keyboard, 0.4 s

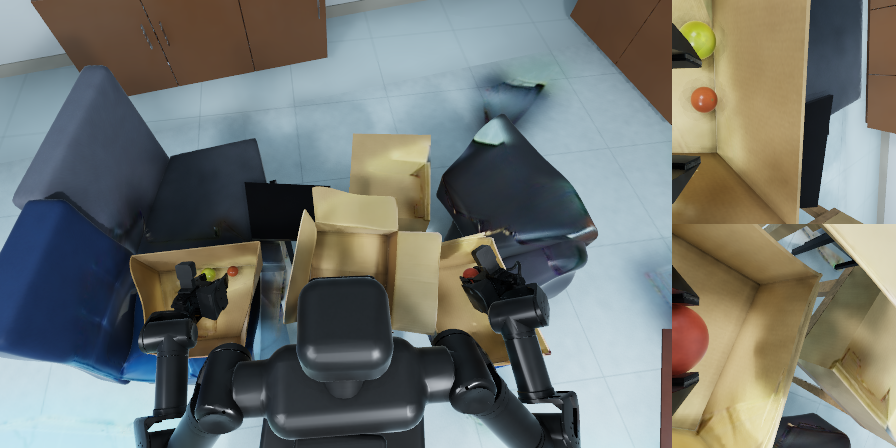R 401 1178 482, -24 80 56, 83 -12 54, 49. L -414 1223 500, 12 62 78, 99 -13 -5, 68. Camera 1401, -1 87 50, 100 2 0

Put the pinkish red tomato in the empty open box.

R> d19 f52 w5 k6 e8 l1 x2 L> a27 f35 w10 k1 q3 j3
